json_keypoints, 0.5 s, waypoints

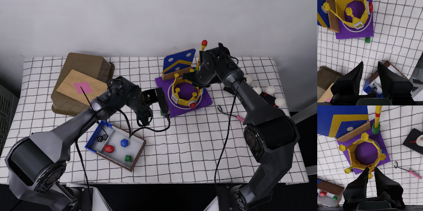R 402 -166 151, 14 5 -99, -8 -100 -6, 14. L 294 34 160, 17 -20 -96, -96 -26 -11, 36. Camera 0 3 850, 41 -2 -91, -1 -100 1
{"right": {"points": [385.1, -171.1, 270.1, 402.9, -148.9, 152.3, 400.3, -182.2, 150.4]}, "left": {"points": [273.9, 58.4, 275.3, 266.8, 26.5, 156.5, 320.9, 41.1, 162.7]}}

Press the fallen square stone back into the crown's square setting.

{"right": {"points": [382.5, -153.9, 271.6, 394.3, -131.5, 153.2, 403.8, -162.5, 152.7]}, "left": {"points": [274.3, 53.5, 275.3, 266.4, 20.5, 156.7, 320.8, 34.7, 162.7]}}
